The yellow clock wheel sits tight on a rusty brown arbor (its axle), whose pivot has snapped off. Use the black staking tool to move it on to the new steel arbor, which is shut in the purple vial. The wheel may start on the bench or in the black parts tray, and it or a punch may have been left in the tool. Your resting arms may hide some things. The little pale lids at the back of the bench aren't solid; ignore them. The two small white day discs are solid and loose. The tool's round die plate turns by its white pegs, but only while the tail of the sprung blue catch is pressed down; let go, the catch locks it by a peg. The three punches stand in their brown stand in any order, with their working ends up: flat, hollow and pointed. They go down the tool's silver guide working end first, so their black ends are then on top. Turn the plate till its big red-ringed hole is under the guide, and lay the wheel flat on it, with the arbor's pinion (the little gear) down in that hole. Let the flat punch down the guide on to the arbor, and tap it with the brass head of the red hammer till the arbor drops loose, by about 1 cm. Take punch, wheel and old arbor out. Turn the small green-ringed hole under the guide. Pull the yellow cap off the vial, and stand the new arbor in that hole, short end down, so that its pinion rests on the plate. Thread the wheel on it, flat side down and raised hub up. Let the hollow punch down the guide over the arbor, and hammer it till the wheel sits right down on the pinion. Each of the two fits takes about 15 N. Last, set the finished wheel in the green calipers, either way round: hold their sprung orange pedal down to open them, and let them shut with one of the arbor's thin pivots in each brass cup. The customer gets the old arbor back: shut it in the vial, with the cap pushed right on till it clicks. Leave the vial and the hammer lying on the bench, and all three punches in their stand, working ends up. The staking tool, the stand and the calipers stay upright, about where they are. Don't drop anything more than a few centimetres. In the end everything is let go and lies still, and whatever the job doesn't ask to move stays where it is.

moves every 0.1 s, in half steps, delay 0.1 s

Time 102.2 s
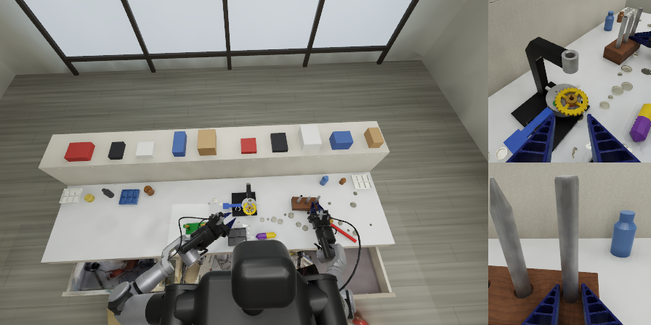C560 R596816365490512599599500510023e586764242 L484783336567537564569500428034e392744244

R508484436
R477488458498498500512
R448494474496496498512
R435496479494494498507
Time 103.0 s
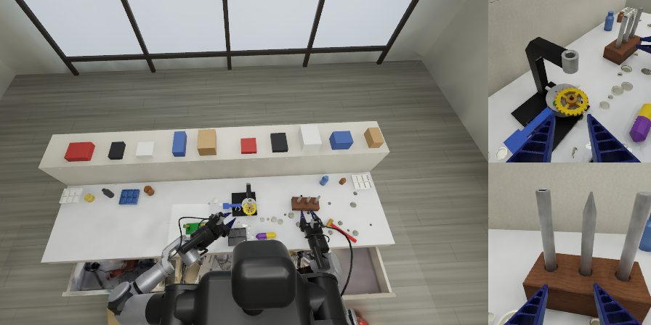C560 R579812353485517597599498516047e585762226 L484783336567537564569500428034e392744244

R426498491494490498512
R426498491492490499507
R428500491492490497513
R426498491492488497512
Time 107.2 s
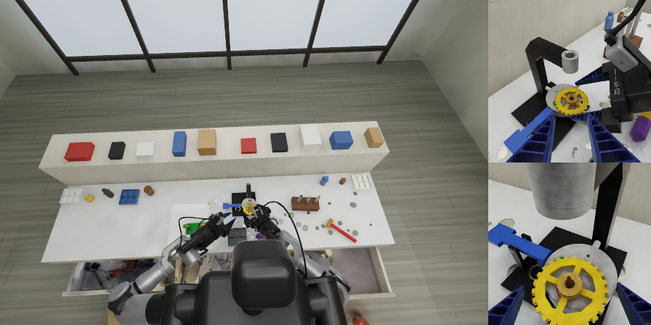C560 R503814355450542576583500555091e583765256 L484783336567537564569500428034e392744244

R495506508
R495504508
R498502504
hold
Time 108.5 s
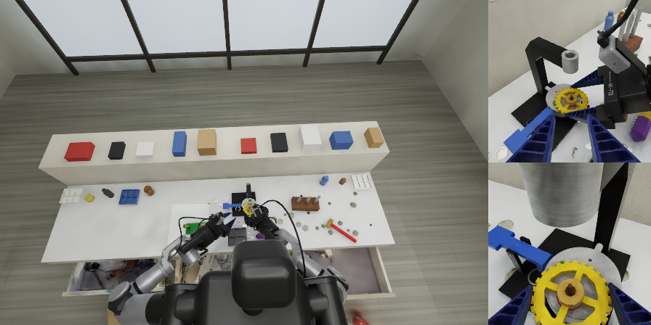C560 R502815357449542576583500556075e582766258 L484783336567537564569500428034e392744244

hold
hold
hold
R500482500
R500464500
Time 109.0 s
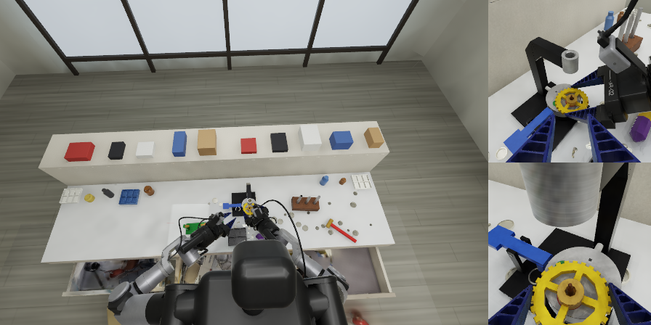C560 R502815356450543575583501555075e582765258 L484783336567537564569500428034e392744244

R496448504
R494444504
R513462479
R531478454
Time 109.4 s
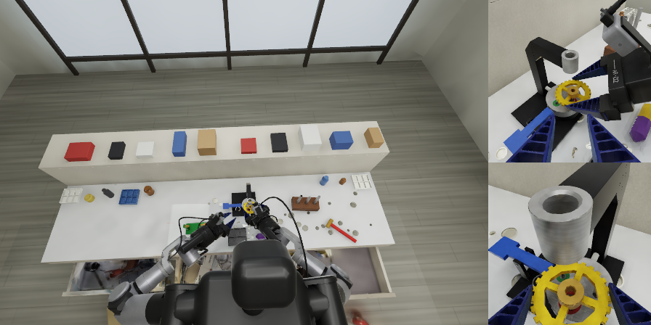C560 R503807355450543575583501555075e586764258 L484783336567537564569500428034e392744244

R542492443
R548500479506504504490
R557512514508506505490
R568522525508508503490
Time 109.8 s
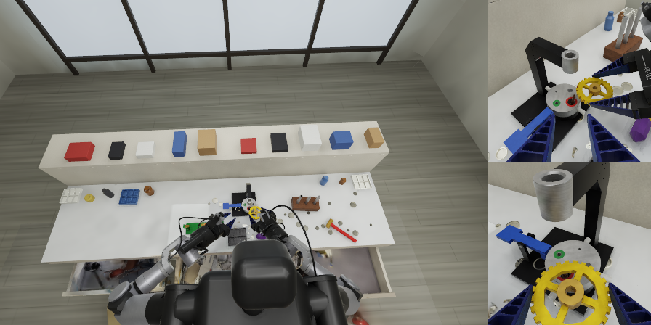C560 R512807349450541576584501554075e592762249 L484783336567537564569500428034e392744244

R543512517506506502490e501500480
R539520521502508500490
R542524531502510502490
R554532536502512500490
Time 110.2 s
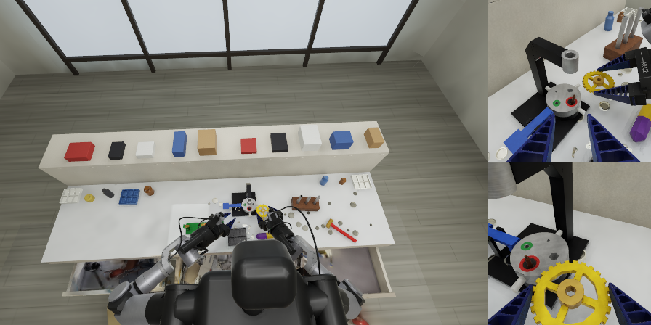C560 R522812353454538580587501550075e592761247 L484783336567537564569500428034e392744244

R533518522502508500490
R521522521500508500490
R516528525498510500490
R518528527498510498490
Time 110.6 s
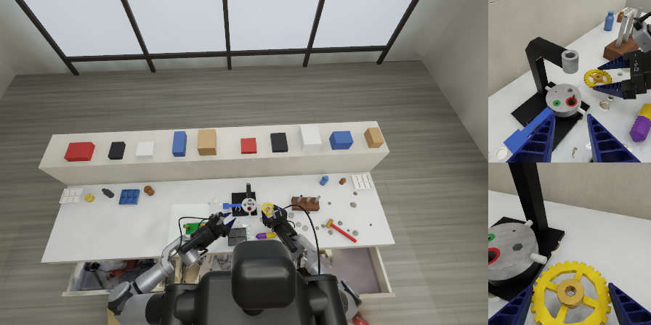C560 R529818358460539583590501543075e590763247 L484783336567537564569500428034e392744244

R512520525498508498490
R509514521
R505504514500502498490
R501504508
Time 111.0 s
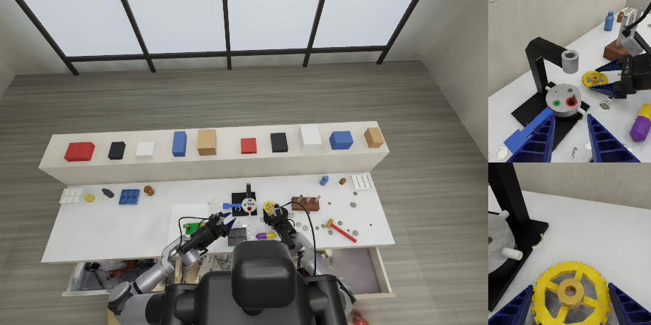C560 R532824361465542584592500539075e586765249 L484783336567537564569500428034e392744244

R496506506
R498506506
R498504506
R498504506
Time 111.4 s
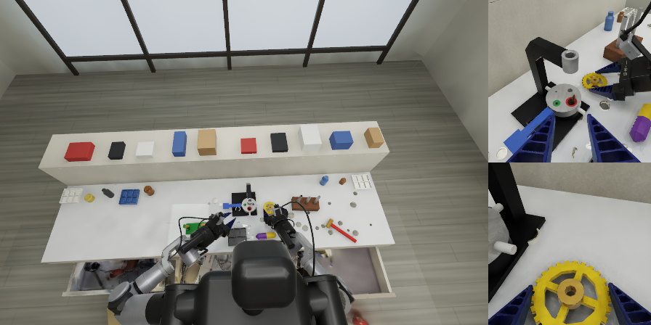C560 R532826361465542584592500538075e585765250 L484783336567537564569500428034e392744244

R496504504
R498504506
R498498506
R500498504
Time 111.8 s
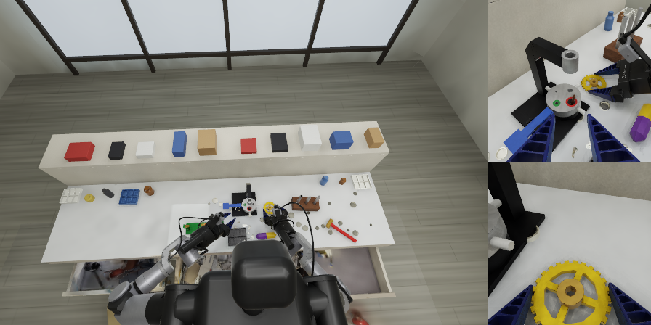C560 R532828362465542584592500539075e583766250 L484783336567537564569500428034e392744244

hold
hold
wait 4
R498498500502500500517
R498498500502500500517
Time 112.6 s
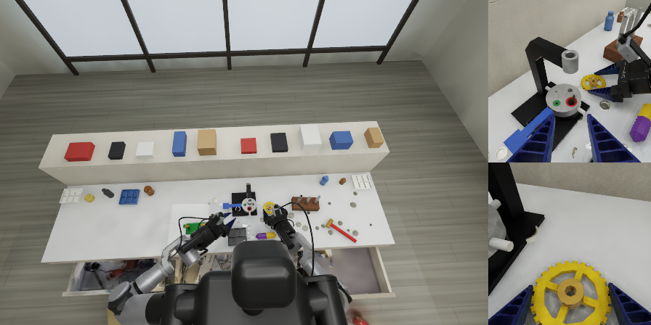C560 R532828362465541584592500539076e583766250 L484783336567537564569500428034e392744244

R498498498500500502514
R500500500
hold
hold
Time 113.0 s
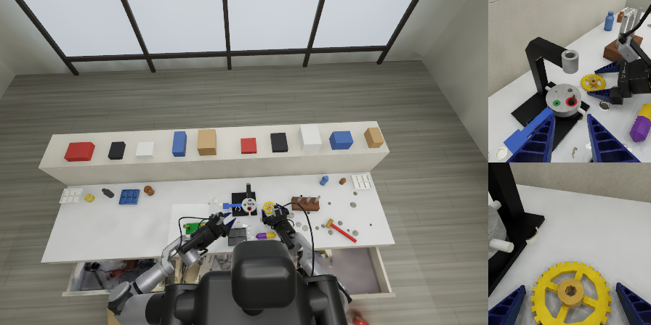C560 R532828362465541584592500539091e584766249 L484783336567537564569500428034e392744244

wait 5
R510482477 L498504502488498497500
R517464455 L498508504478494494500
R524464448 L497506508478494494500
R511472455500488504495 L499504508474492492500
R505480456502474506495 L495508510470488492500
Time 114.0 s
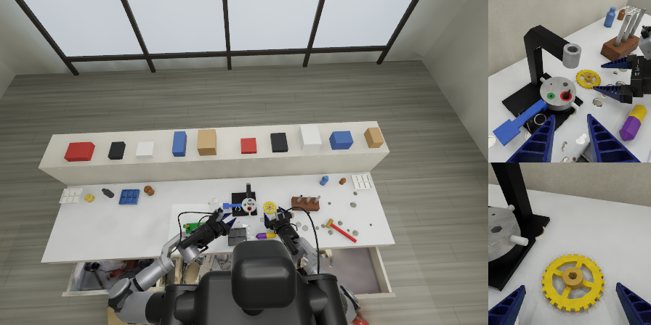C560 R534821354463540583591501540090e590762243 L484785336567544560572485432034e392744247

R505488460502466502491 L497506510468488492500
R504490466502464500493 L499506510468488492500
R510492469502464496490 L499504512468486492500
R514494467501464492493 L501504508468486492500
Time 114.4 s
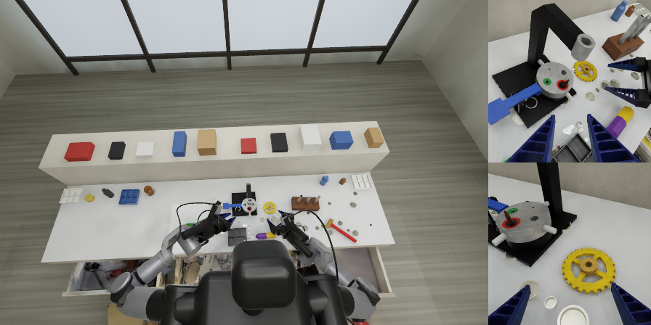C560 R535818346443538572579503561080e606751248 L484787337564554554576465445034e393744253

R516494469501464490492 L501504508470484494500
R516494469501464488494 L501504508468484494500
R516494469501464486492 L506502506468484492505
R516494469503464486494 L503502508470484494505
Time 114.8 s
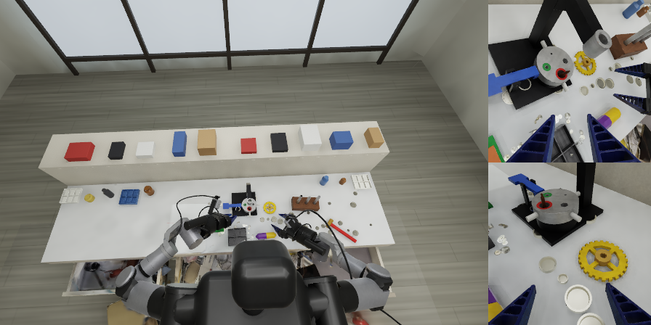C560 R538816339428542555560498580069e615738259 L484789338562563547579449465036e395745259

R518496469501464486492 L506504504470484494500
R518496469501466484494 L506504506470482494500
R516496471501466482492 L506504504470480496500
R512498471499466484494 L508502505470480496500
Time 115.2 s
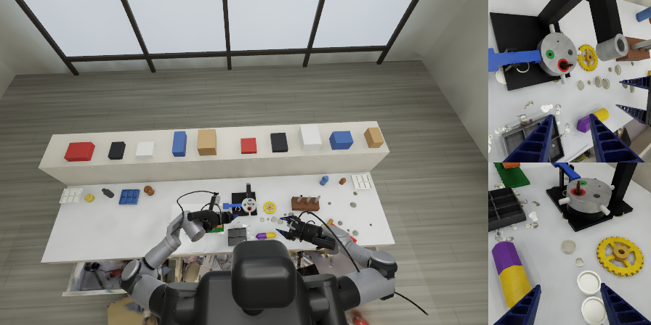C560 R541815332421550536537492593059e618727268 L485790338559571539579440489039e399746265

R510498473497466482494 L510502501470480496500
R508500472497468482500 L508502501470480496500
R500502472495468482500 L510502501472480496500
R498506472493468481500 L512504501472478498500e530512524
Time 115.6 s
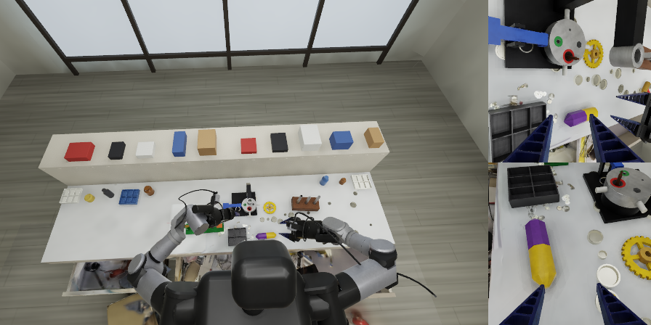C560 R542815326422561515512492599053e617719277 L487791338556577531577438515039e403747271

R490506475491470479500 L514504497472478498505e530512524
R484512475488472477500 L514502499472478498505
R485504485493482489500 L512504497472478498500
L516506495472476498500
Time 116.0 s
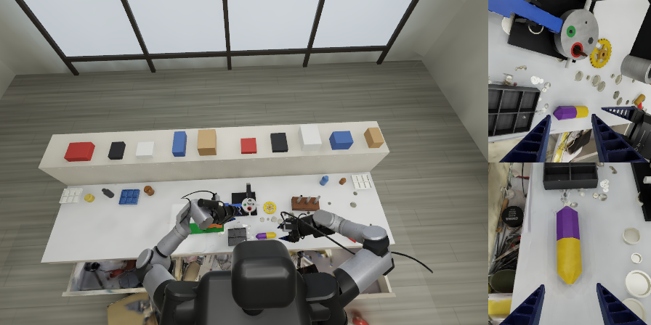C560 R540817320430571495492500600053e613714287 L490792337552582523571443541043e409749276

R504502500 L519508491472476500500
L519508491474476502500
L519508491476476502500
L521510489476476502500
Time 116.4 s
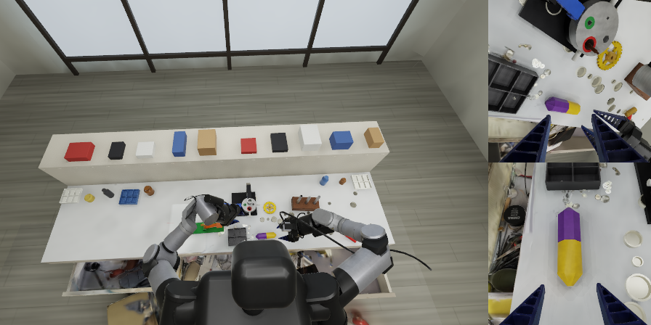C560 R540817321430571494491500600053e612714288 L493794335548586515561454565043e415750281

L523512488476474502506
L523512486476474502506
L525514484476474502500
L525516484478472504500
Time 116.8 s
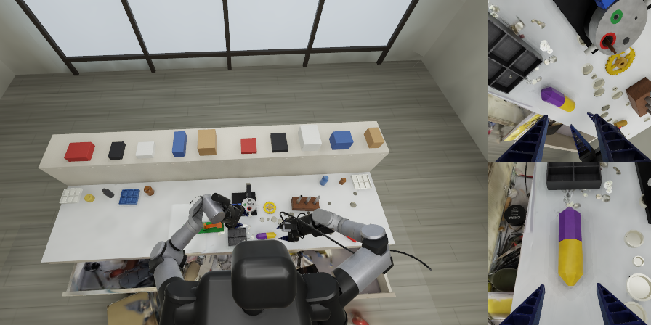C560 R540817320430571494491500600053e612714288 L498796332545589508546469583049e421752283

L527520482480472505500
L529522480480472505500
L534526476479470507500
L536530474481470507500
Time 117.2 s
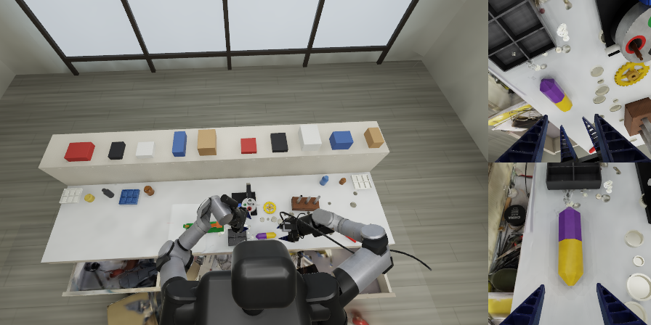C560 R540817320430571494491500600053e612714288 L504800328540591504526485595049e427754284

L538536471484472505500e522510496
L532540470486474505500e515510493
L521530479492482503500
L519524483496486502500
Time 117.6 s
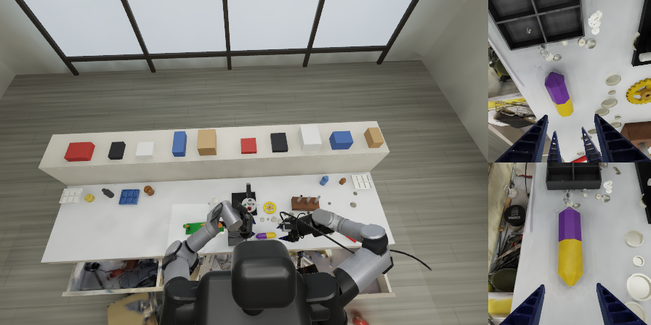C560 R540817320430571494491500600053e612714288 L511807323537593501506496600049e433756283

L515524485496488502500
L517520483496492502500e502502498
L513518489498492502500e498498502
L507514492500494502500
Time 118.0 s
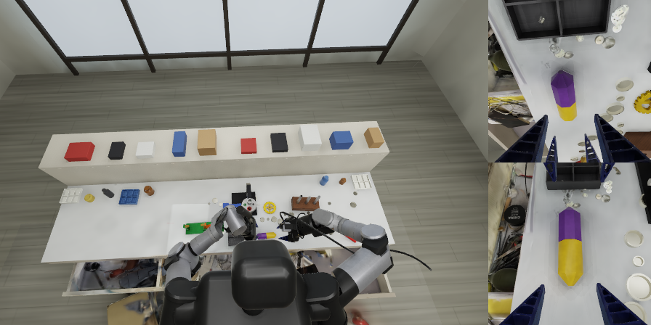C560 R540817320430571494491500600053e612714288 L514811320536593502498499600049e435758282

L504512494498494502500
L507510492
L506510494498496500500
L504510494
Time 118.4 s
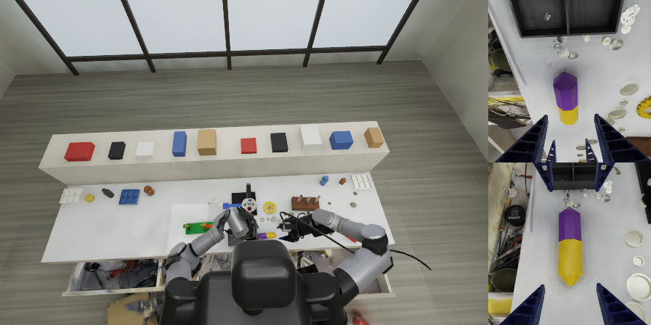C560 R540817320430571494491500600053e612714288 L516813320535594503494499600049e436758281

L507508492500496500500e496496506
L504508494500496502500e493494508
L500504498
hold
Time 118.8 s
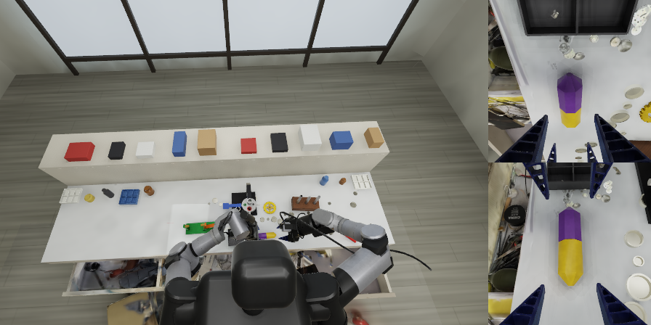C560 R540817320430571494491500600053e612714288 L517815318534594503491500600049e435758282

hold
hold
R484516499500500500494 L506522500
R472528498500500500494 L512538501
R470530496 L512540495
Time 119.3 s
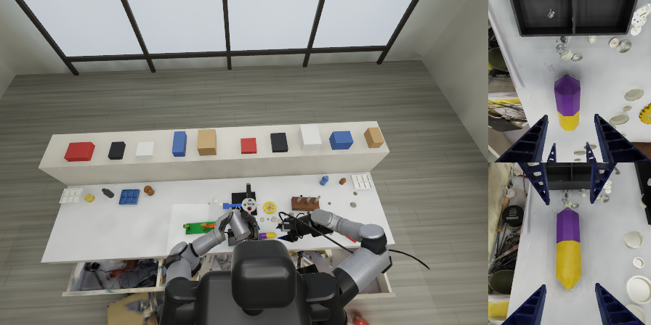C560 R538819321430571494491500600049e611715289 L518818319534594504491499600049e436758281

R480526499 L508532497
R482522497 L506526496
R486518497 L506522496
R488514497 L506516496e497494508
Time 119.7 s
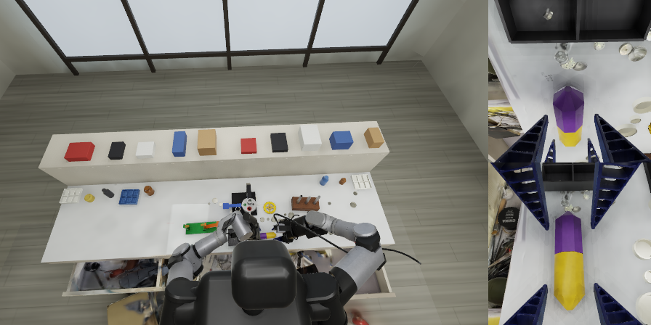C560 R533824320430571494491500600047e608719291 L519824319534594504491499600049e438759281

R490512499 L504514498e493490512
R492510497 L500512502
R494510498 L500512500
R494510498 L502510500
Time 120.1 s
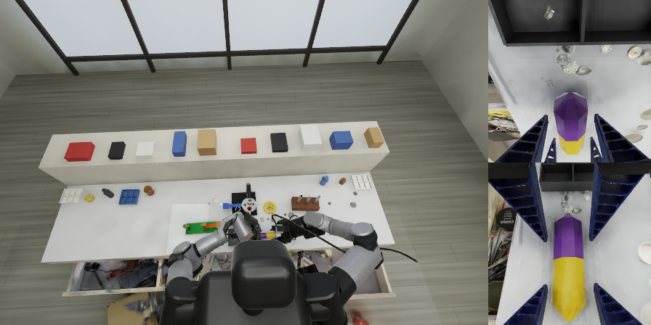C560 R532825320430571494491500600047e607721291 L520826319534594503491500600049e438759282

R492510499 L504508500
R492508499 L504510498
R496506498 L502506498e495492510
R498504498 Le493492512
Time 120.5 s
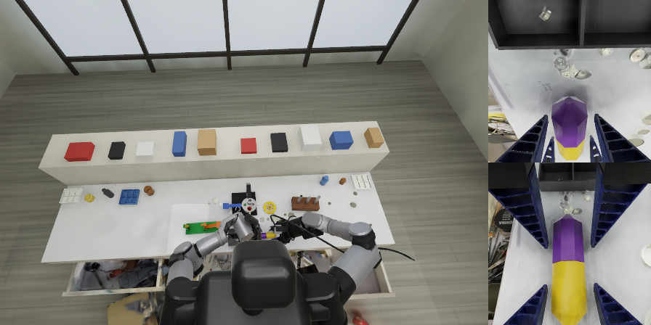C560 R530827320430571494491500600047e606722292 L521828319534594503491500600049e439759282

L496500504
hold
hold
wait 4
R500500500502500500460 L500500500500500500460
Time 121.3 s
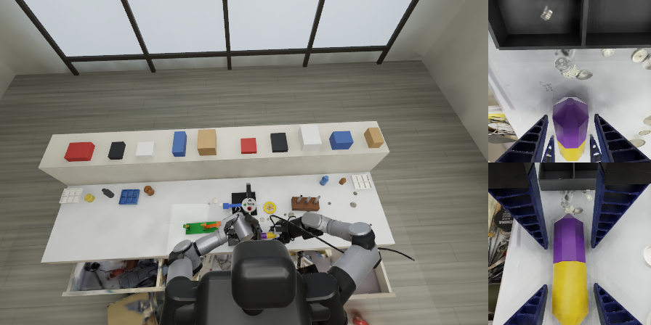C560 R530827320430571494491500600047e606722292 L521828319534594503491500600049e438758283

R500500500502500500460 L500500500500500500460
R500500500500500500467 L500500500500500500466
R500500500500500500470 L500500500500500500470
R500500500500500500470 L500500500500500500470
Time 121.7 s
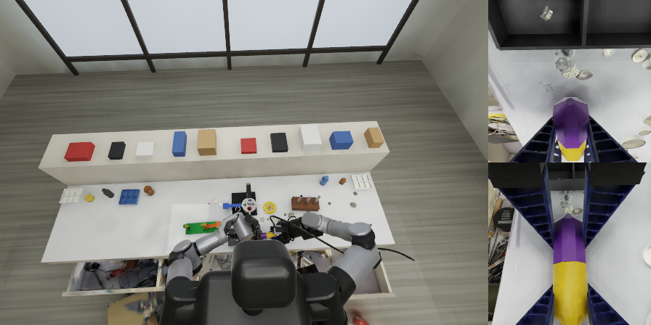C560 R530827320430571494491499600031e606722292 L521828319534594503491500600031e438758283

R500500500500500500470 L500500500500500500470
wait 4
R514500501
R526500502
R540500505
R542500505
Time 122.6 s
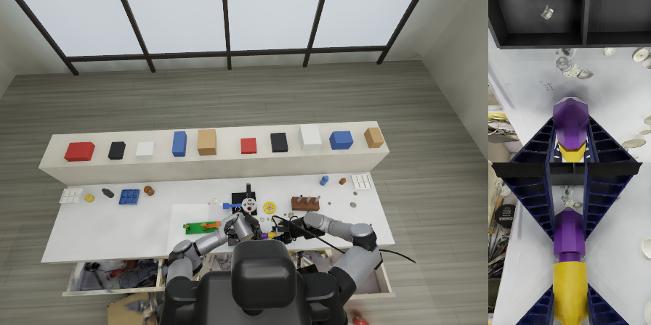C560 R533827320430571494490499600031e607722290 L521828319534594503491500600031e438758283

R552496508
R560490508
R566482507
R566476503
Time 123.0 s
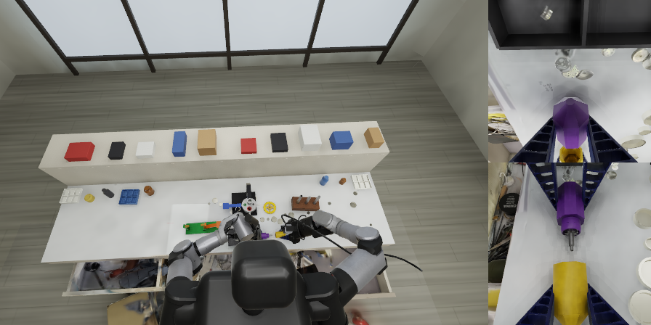C560 R545826321430571493490499600031e611721287 L521828319534594503491500600031e438758283

R554480502
R548492501
R546500499
R546504499
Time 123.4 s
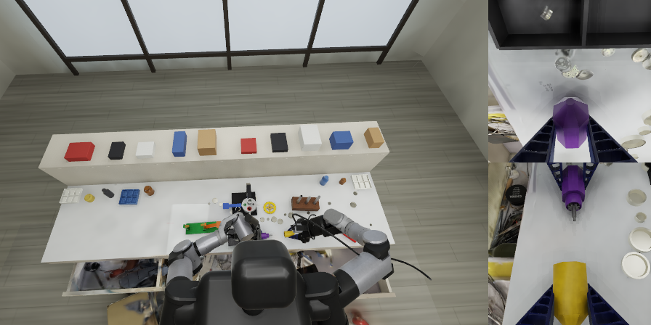C560 R556823320430571494490499599031e614718283 L521828319534594503491500600031e438758283

R536502500
R528500502
R522500502
R512506503
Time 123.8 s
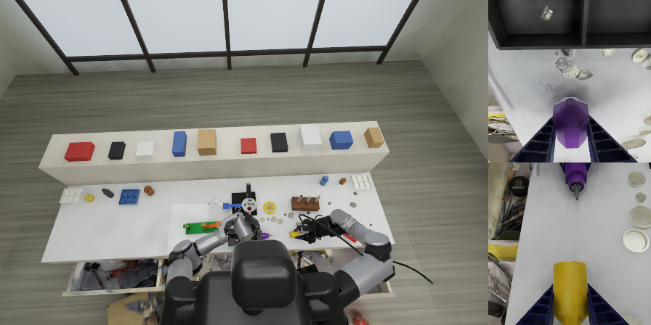C560 R563823320430572494490499600031e615719282 L521828319534594503491500600031e438758283

R504510502
R496512502
R498512500
R498510500
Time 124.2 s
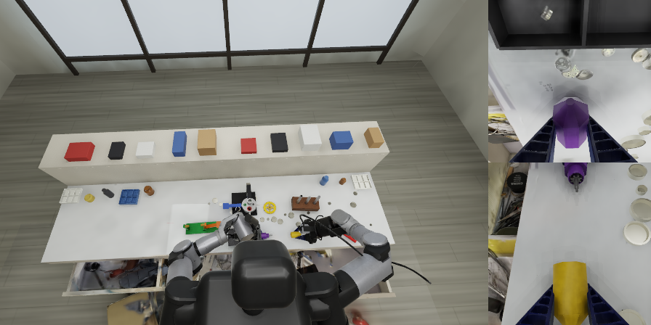C560 R564826320431572494491499600031e615720282 L521828319534594503491500600031e438758283

R500510502
R498506502
hold
hold
